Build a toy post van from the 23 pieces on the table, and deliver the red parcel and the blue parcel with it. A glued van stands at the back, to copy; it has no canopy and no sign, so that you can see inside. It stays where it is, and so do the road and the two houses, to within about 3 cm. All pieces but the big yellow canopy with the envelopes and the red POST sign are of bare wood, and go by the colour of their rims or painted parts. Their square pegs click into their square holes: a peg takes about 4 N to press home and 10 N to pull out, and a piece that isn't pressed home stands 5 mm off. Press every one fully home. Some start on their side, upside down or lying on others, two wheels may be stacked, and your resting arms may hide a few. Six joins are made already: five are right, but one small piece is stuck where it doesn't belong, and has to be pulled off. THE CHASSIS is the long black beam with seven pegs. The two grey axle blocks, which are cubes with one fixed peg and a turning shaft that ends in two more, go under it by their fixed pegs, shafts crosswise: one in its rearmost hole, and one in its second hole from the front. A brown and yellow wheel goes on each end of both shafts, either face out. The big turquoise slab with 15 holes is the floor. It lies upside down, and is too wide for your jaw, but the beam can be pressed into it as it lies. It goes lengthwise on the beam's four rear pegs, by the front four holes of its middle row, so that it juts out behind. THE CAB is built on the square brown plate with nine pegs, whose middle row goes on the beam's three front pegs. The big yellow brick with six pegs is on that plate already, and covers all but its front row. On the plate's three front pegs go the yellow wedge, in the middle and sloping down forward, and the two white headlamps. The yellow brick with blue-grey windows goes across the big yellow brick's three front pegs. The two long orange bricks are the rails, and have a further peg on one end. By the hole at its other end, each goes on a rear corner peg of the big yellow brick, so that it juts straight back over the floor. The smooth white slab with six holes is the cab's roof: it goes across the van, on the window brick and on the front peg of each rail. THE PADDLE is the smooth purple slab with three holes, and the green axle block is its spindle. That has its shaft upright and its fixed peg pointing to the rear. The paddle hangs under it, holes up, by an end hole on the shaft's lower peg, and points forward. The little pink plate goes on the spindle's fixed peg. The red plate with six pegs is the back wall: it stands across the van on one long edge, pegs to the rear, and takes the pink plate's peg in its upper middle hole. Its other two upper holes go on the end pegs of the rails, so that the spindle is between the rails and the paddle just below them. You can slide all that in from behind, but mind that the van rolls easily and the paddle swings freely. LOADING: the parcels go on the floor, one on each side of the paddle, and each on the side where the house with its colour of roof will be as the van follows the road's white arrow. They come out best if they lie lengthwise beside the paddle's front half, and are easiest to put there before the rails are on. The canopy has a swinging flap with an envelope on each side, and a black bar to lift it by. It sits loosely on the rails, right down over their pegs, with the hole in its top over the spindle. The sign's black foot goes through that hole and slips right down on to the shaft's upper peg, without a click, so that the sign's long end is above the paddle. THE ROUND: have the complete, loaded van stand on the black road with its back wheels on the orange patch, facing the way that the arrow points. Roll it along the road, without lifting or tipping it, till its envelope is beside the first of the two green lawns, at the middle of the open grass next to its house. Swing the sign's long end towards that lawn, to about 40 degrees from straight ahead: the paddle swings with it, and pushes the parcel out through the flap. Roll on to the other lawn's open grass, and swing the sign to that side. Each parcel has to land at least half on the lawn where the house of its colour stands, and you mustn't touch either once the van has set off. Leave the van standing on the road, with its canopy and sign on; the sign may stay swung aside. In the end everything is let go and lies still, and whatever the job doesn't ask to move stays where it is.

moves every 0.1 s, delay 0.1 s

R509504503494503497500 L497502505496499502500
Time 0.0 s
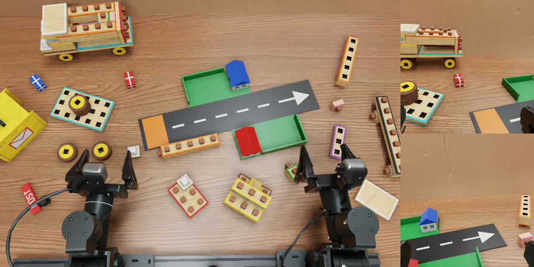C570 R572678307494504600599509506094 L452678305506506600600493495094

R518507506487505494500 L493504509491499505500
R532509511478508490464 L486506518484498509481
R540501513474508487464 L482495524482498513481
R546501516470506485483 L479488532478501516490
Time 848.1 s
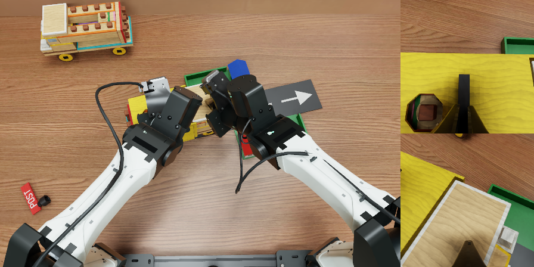C570 R507682335450565557575500567000 L480682331484573567597497526009

R511470503502499502500 L501502500
R518462505504498504500 L501502500
R533456507508495507500 L501502500
R541450508511492510500 L500502500
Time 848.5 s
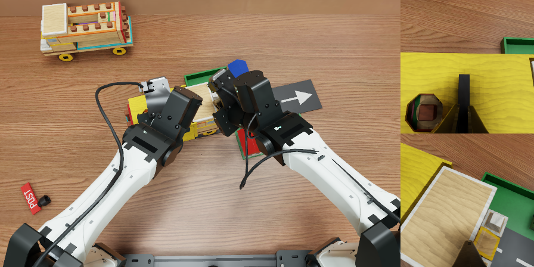C570 R517683336456572554577500563000 L480682331485573567597497526009

R547439506515487514500 L500502500
R548431501518482516500 L501502500
R549430499520479516500 L501502500
R547432497521477516500 L501502500
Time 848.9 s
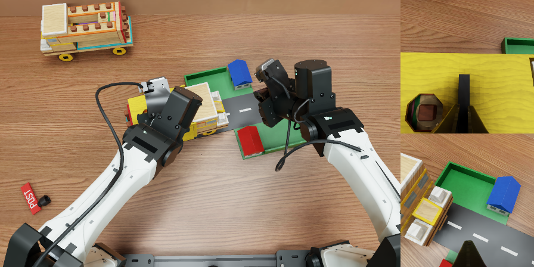C570 R542677339451567556578504563000 L480682332484573567597497526009

R538431498522476515500 L501502500
R531425503525477514500
R517429506526479511500
R509437505525482509500
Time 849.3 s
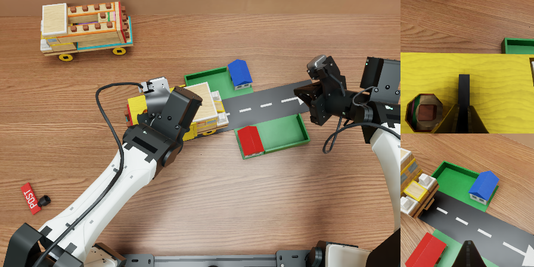C570 R561671338439559553571510570000 L480682332484572567597497526009

R497444504522485507500
R492448505520488505500
R489452505518490504500
R491454505516492504500
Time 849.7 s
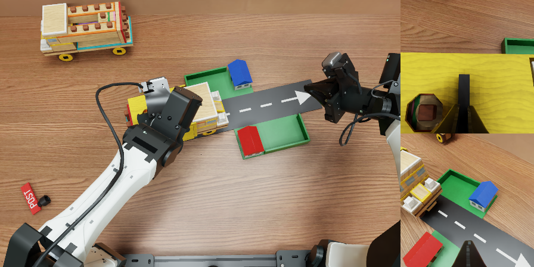C570 R562668338434554552565507576000 L480682332484572567597497526009

R492455505515493504500
R492456505515494504500
R493462503513495504500
R494472500509496503500
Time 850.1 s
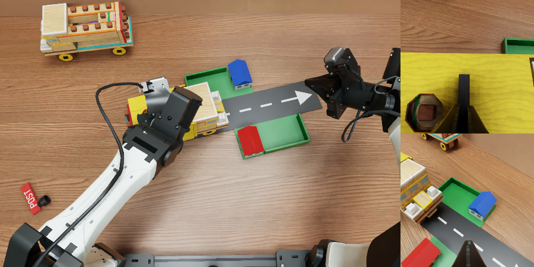C570 R561663340431549553562503578000 L480682332484572567597497526009

R495479499507498502500
R497486499505499501500
R499494499
hold
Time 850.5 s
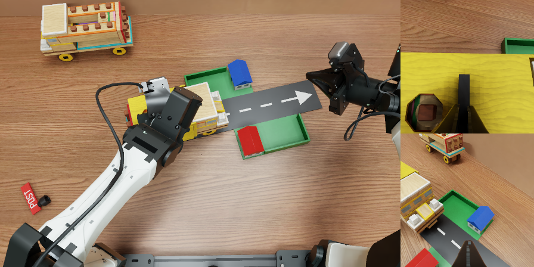C570 R560657339429544555560498580000 L480682332484572567597497526009

R500502500
R500502500
R501502500
R501502500
R500502500
R500502500
R500502500
R501502500
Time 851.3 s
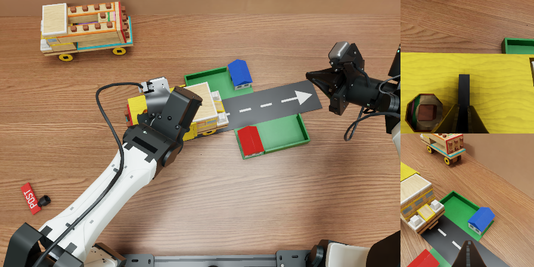C570 R560657339428544554560499580000 L480682332484572567597497526009

R501502500
R500502500 L502502501500497500492
R500502500 L503502502500494500492
L506502504500491499492
L509501506500489498492
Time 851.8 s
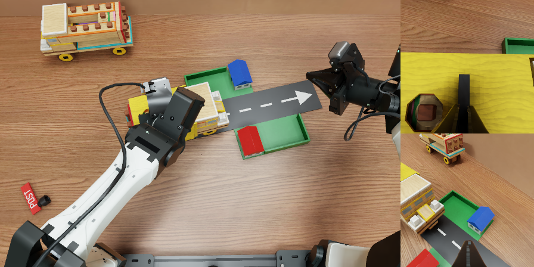C570 R560657339429544555561499580000 L482683332482572567596499527009

L513500509500489497492
L516500510500488497492
L519500511501490497492
L522500511501491498492
